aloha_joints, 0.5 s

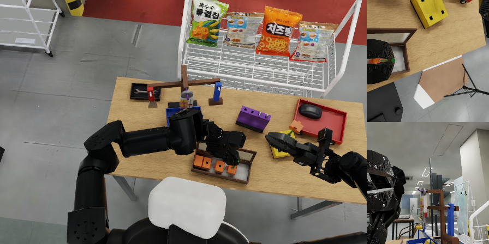R joints 83 -106 -50 -82 -132 50 75, 412 -260 289, 32 93 20, 3 20 -98, 22. L joints -67 16 -78 -99 27 51 -49, 360 -174 123, -18 -58 -79, -95 32 -2, 7. Camera -8 16 1328, 39 2 -92, 9 -100 2
[-1.168, 0.286, -1.362, -1.733, 0.466, 0.892, -0.855, 0.07, 1.443, -1.842, -0.865, -1.433, -2.312, 0.866, 1.312, 0.23]

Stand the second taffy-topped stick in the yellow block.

[-1.226, 0.289, -1.306, -1.798, 0.515, 0.987, -0.882, 0.00, 1.619, -1.714, -0.774, -1.682, -2.459, 0.700, 1.359, 0.24]
